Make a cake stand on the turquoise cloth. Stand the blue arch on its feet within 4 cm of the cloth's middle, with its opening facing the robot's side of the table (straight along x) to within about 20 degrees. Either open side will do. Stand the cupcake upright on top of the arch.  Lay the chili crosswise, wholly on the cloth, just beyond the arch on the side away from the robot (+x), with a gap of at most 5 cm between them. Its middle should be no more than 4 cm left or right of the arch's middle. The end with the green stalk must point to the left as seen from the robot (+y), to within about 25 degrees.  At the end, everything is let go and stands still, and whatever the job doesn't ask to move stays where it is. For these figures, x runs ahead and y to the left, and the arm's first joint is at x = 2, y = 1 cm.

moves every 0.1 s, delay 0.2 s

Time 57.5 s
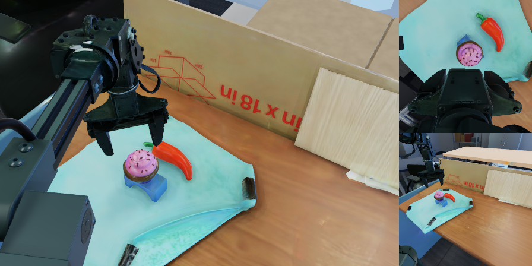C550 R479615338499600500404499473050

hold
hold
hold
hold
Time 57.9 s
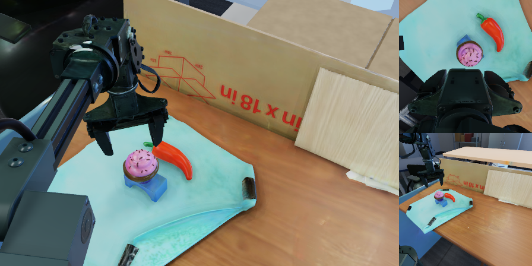C550 R479615338499600500404499473050

hold
hold
hold
hold
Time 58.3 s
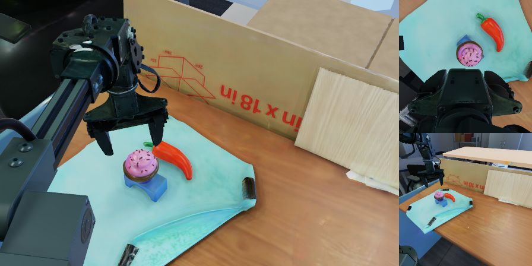C550 R479615338499600500404499473050

done
